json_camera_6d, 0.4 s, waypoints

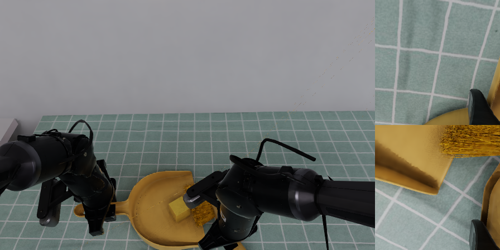R 87 223 548, 4 64 77, 84 -44 32, 23. L -163 176 574, 8 62 78, -15 -77 63, 28. Camera 591, -2 -69 -73
{"right": {"position": [0.087, 0.223, 0.548], "rotation": [-0.544, -0.631, 0.552, 0.838, -0.444, 0.318], "gripper": 0.023}, "left": {"position": [-0.163, 0.176, 0.574], "rotation": [-0.985, 0.169, -0.029, -0.150, -0.766, 0.626], "gripper": 0.028}}

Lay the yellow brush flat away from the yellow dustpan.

{"right": {"position": [0.081, 0.221, 0.548], "rotation": [-0.560, -0.624, 0.545, 0.827, -0.457, 0.327], "gripper": 0.000}, "left": {"position": [-0.163, 0.175, 0.574], "rotation": [-0.985, 0.170, -0.029, -0.150, -0.766, 0.625], "gripper": 0.000}}
